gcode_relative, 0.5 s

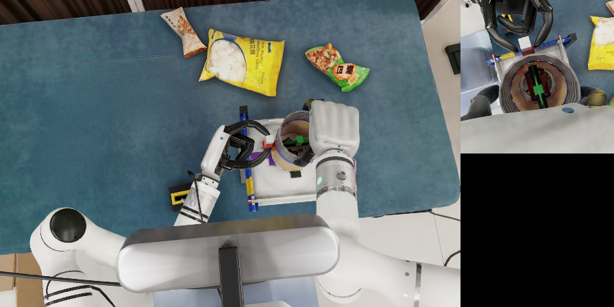R 380 -165 400, 11 33 -94, 96 -29 1, 97, tips -2 75 139, -10 162 145, -18 69 92, -34 75 80, -50 77 69. L 384 -101 379, -2 -94 33, 100 -2 1, 24, tips -2 98 117, 17 121 145, 21 69 88, 37 74 78, 53 78 69. Camera 199 -6 1119, 22 -3 -97, -11 -99 0

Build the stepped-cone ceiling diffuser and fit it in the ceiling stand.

T1 G91 G1 X0.0 Y0.0 Z0.0 A0.0 B0.0 C0.0 S104.3
T2 G91 G1 X0.5 Y-0.8 Z-0.6 A0.0 B0.2 C0.1 S0.0
T2 M100 (thumb) -1.2 3.1 -5.7
T2 M100 (index) -0.2 -6.2 -1.8
